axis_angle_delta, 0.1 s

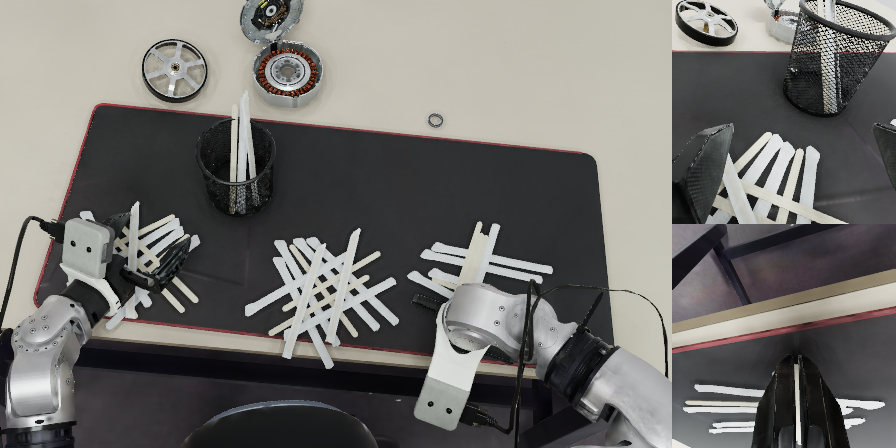R 227 -209 16, 15 -8 -99, 43 90 -1, 3. L 364 128 64, 77 -58 -26, -54 -82 22, 82. Camera 0 1 861, 41 -9 -91, -10 -99 6

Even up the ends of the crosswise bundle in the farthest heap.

right position: 1.3 -0.4 -0.1; rotation: 0.85 0.48 -0.21 1.1; gripper: 0.2
left position: 0.0 0.0 0.0
